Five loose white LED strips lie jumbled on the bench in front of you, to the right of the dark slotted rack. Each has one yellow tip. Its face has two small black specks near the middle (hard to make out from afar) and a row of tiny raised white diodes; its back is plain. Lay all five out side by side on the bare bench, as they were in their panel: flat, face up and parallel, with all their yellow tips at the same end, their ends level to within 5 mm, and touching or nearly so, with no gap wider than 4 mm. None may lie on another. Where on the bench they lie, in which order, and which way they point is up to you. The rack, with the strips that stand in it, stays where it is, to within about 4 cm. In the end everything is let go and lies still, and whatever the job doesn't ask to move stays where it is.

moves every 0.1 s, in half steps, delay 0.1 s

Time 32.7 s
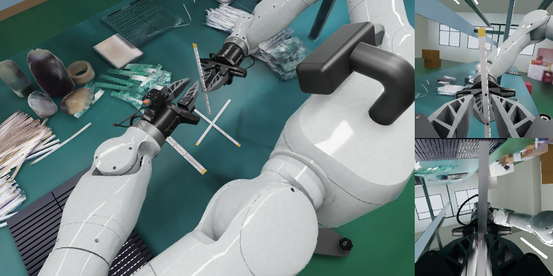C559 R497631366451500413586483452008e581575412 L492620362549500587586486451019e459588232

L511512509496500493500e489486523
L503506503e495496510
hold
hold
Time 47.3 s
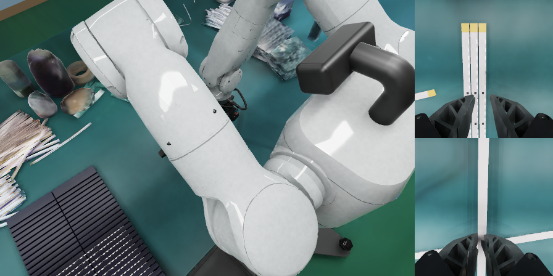C559 R507696382499600501432500427008e536557378 L479694348500600500430500429018e477555316

R498480501
R500492500
hold
hold
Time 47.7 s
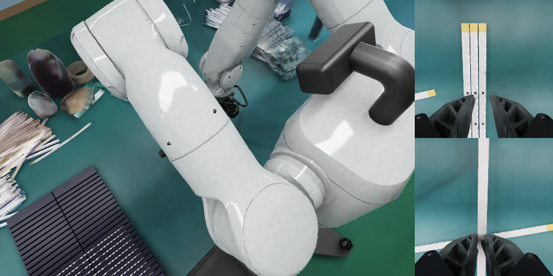C559 R507693382499600501431500427008e538555378 L479694348500600500430500429018e477555316

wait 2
R502498496497502500493e504500505
R505498488492508499493e512500516
R510496478483516499493e523502533
R513492467473524497493e536506551
R515486457465532496493e550510563
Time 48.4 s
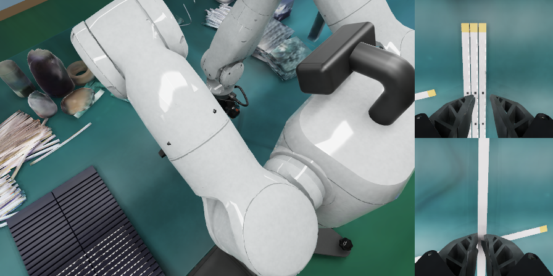C559 R509692378500599490424494435008e543556384 L479694348500600500430500429018e477555316

R509476450459536499493e562514571
R504464444452538500493e576520574
R497450439446540502493e589528577
R489436445442542506493e599534573
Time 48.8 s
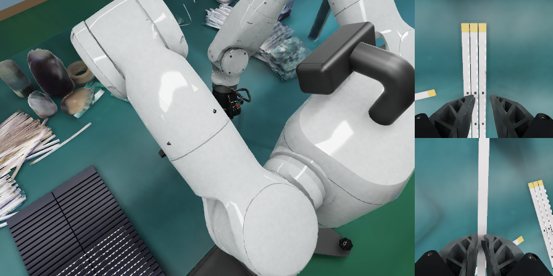C559 R510685366494591458410477463008e557559398 L479694348500600500430500429018e477555316

R480422453437542510493e608540565
R477408467437540513493e614548557
R474396486438538517493e620552546
R474388504440536523493e621554532
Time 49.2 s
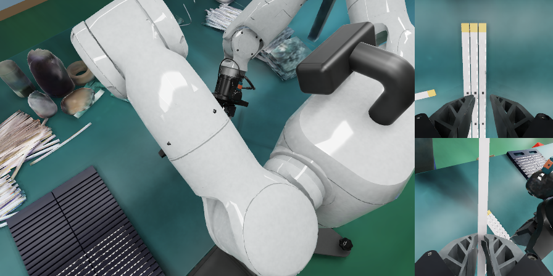C559 R506666359471562427408461504008e579568409 L479694348500600500430500429018e477555316

R479388521446536526493e618554519
R486390536450534528493e613552507
R496394546456530528493e604550497
R502406554463528527493e591546489
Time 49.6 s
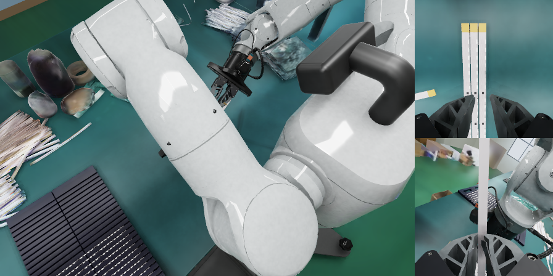C559 R503643365444525421421453540008e601578412 L479694348500600500430500429018e477555316

R507420553470524526493e577540485
R511436546477520523493e562532486
R512456538485516516493e546522486
R509474522491508508493e526514490
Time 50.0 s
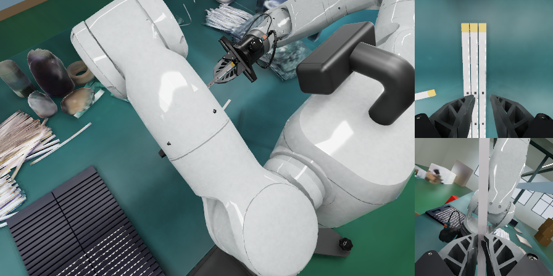C559 R505629374431502428437450559008e614584409 L479694348500600500430500429018e477555316

R502488509e510506496
R500498503
hold
hold
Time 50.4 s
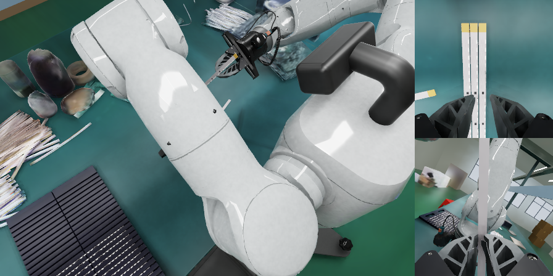C559 R505628375431500428438450560008e617585409 L479694348500600500430500429018e476555316

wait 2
L509500498499496493500e492500494
L535492491500486479500e477500477
L566480490503472458500e459500456
L598458496507460438500e446500436
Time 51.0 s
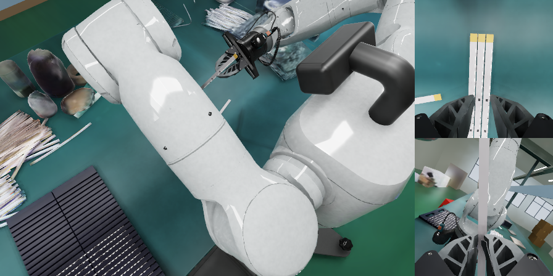C559 R505628375430500428438450560008e617585409 L486692347516599501439510422018e472556310

L612426516512452426500e439504418
L615390540518446415500e435510402
L598352563524444407500e440518393
L565322576532444406500e448524389
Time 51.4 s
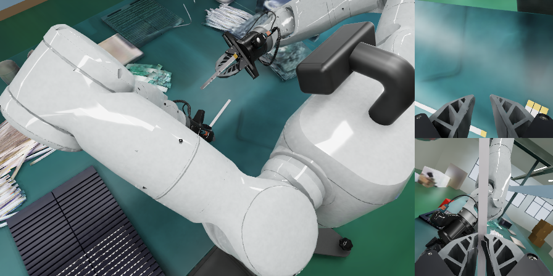C559 R505628375430500428438450560008e617585409 L510670354566570527490544411018e460558293

L525306580537446412500e459530390
L487308567536450420500e468532397
L461330550533458431500e480530414
L454368530527468449500e489526435
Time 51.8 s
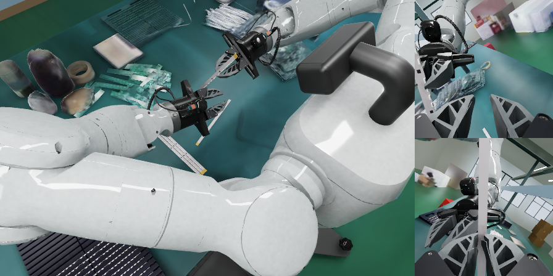C559 R505628375430500428438450560008e617585409 L509631368575514565550553431018e453563274

L467422513517480471500e494516460
L486470505506492489500e498506483
L497492503
hold
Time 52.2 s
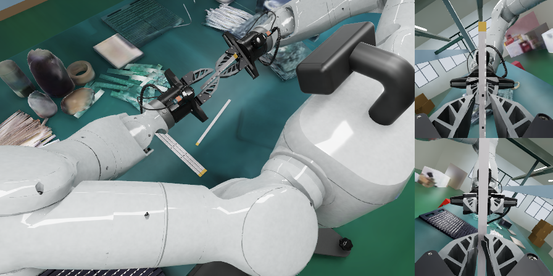C559 R505628375430500428438450560008e617585409 L505622370570500572562550440018e452566267

hold
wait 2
L507500505
L511500509
L515500511e489530491
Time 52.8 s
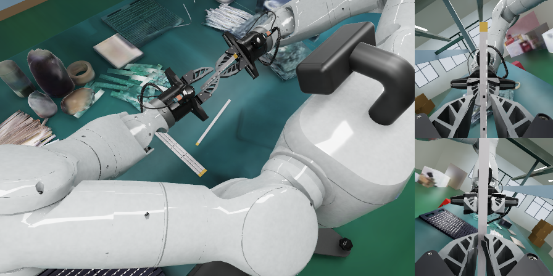C559 R505628375430500428438450560008e617586409 L506621371570500572562550440018e452567267

L514500509e487538485
Re509512498 L511496509502500496500
Re509512498 L508498506
L505502506e492524491
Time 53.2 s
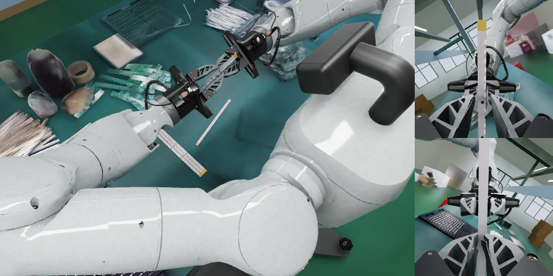C559 R505628375430500428438450560008e617586408 L508621372570500571562550439018e450571265

L502500506e492528485
L501498504502498499482
L500500503502498499482
L500502500500500500492
